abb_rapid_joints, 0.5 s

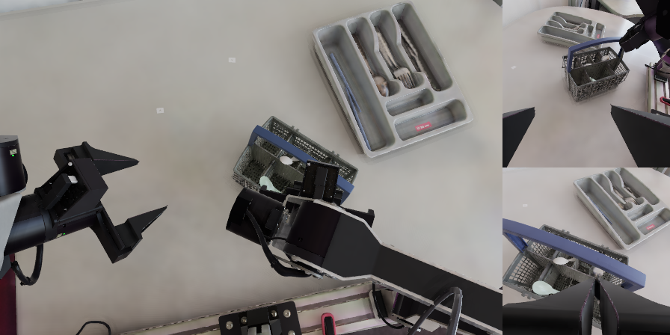R joints 56 88 78 -81 35 78, 236 -144 224, 47 -36 -81, -43 -89 15, 4. L joints -12 76 78 -62 36 44, 273 125 293, 28 -65 -70, -92 -40 1, 87. Camera 151 -11 761, 25 -5 -97, -19 -98 0
T_ROB_R: MoveAbsJ [55.5,87.6,77.7,-80.6,35.1,78.3], vmax, fine, tool0;
T_ROB_R: g_MoveTo 4.0;
T_ROB_L: MoveAbsJ [-12.1,76.2,77.9,-62.4,35.9,43.8], vmax, fine, tool0;
T_ROB_L: g_MoveTo 87.0;

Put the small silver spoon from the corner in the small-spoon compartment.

T_ROB_R: MoveAbsJ [58.3,91.7,83.8,-87.7,35.1,77.8], vmax, fine, tool0;
T_ROB_R: g_MoveTo 0.0;
